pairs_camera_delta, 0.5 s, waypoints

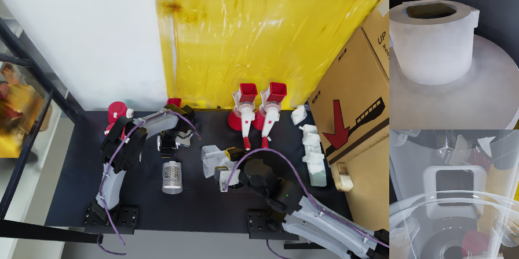R 113 118 829, -56 -31 77, 5 -94 -35, 71. L -131 68 1027, -31 46 83, 7 89 -46, 77. Camera 969, 2 -46 -89

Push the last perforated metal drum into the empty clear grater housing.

R: position x=+0 y=+0 z=+0 rotation rx=-0.2 ry=+0.1 rz=+0.2 grip=-42 | L: position x=-1 y=-14 z=-12 rotation rx=+2.5 ry=+33.4 rz=-15.2 grip=+1
